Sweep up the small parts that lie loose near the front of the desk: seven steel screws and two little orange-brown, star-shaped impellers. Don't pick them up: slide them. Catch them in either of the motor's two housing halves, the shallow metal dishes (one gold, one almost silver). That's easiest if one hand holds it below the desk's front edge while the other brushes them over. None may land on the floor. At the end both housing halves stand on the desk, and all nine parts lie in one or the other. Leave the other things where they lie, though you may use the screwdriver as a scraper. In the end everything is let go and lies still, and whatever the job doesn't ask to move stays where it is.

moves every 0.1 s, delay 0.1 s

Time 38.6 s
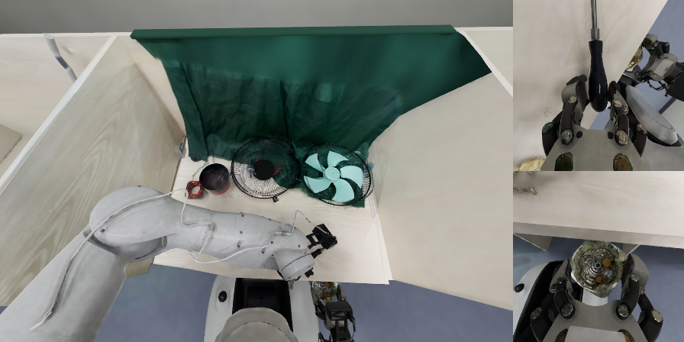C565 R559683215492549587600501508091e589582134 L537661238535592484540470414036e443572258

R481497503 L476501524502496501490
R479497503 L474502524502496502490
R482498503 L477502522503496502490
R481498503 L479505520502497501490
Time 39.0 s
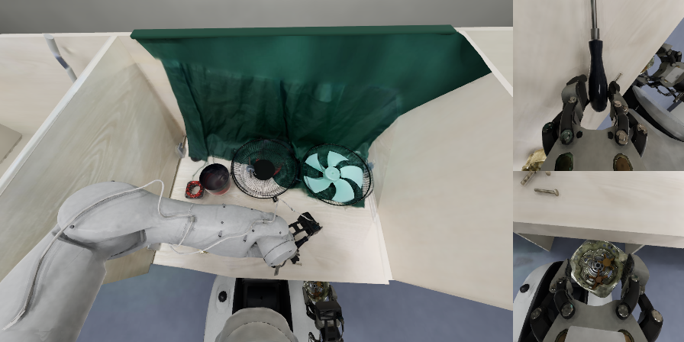C565 R552683215492549587600501509091e585583133 L528662247535593488545473415036e435569260

R477499503 L478508521502496501490
R472500498500493501490 L484512516502497501490
R471499495500485501490 L494514506
R485500495500489500490 L504509493
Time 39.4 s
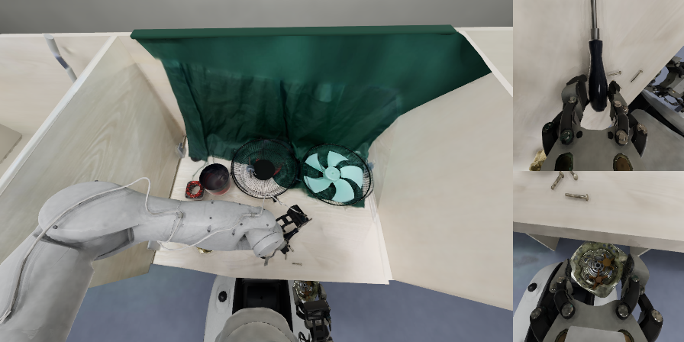C565 R542682216489548587599501512091e582585134 L520665254534594493548476416036e430568259

R496499499500497500490 L511504484
L515500480
L514500478
R500498502 L514500478
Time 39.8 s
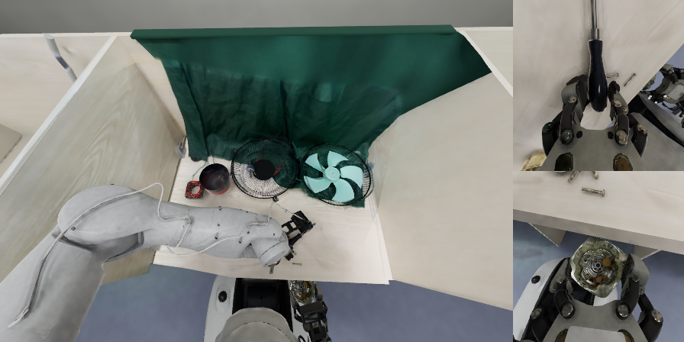C565 R539682214481549585598501521091e585585135 L524667249534594493549476416036e433571259

R500498502 L515500479
R500498502 L509500487e512501500
R500498502 L508500489e510500500
R500498502 L507501490
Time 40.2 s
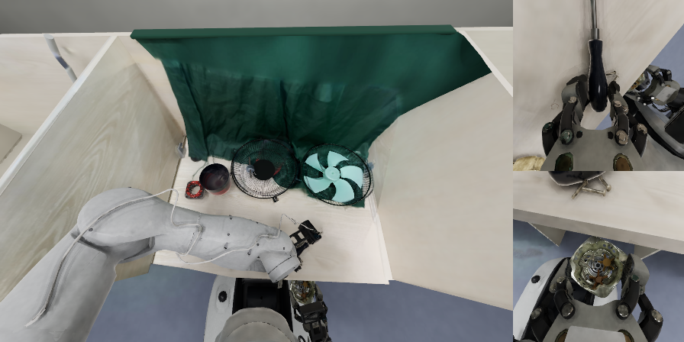C565 R539682214481549585598501522091e585585135 L530667241534594492549476416036e439573258

R500498502 L509500488
L505501493
L504501494
L504501495
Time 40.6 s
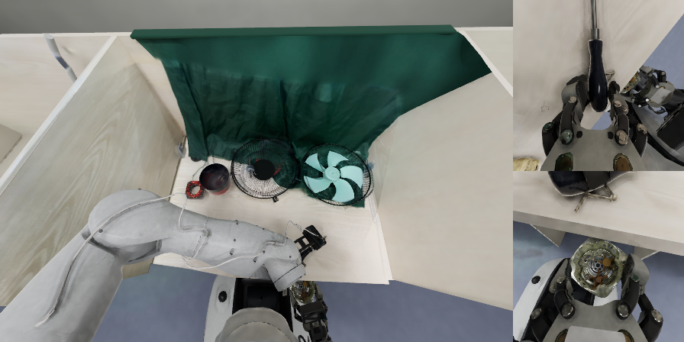C565 R539682215481549585598501522091e585585135 L532667237534594493548476416036e442574258

L504501494
L504501495
L503501495
L503501495
